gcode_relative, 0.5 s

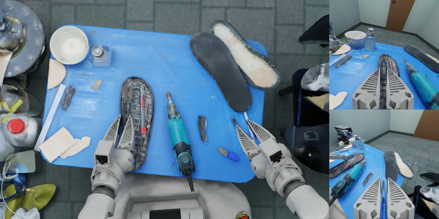R 441 -233 99, 64 32 -70, 45 -89 1, 22. L 481 98 51, 76 -20 -62, -11 -98 19, 20. Camera 414 -19 1467, 7 0 -100, -6 -100 -1

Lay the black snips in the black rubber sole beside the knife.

T1 G91 G1 X0.0 Y0.0 Z0.0 A0.0 B0.0 C0.0 S21.4
T2 G91 G1 X-6.4 Y-2.8 Z-9.1 A-0.9 B0.4 C2.7 S34.8
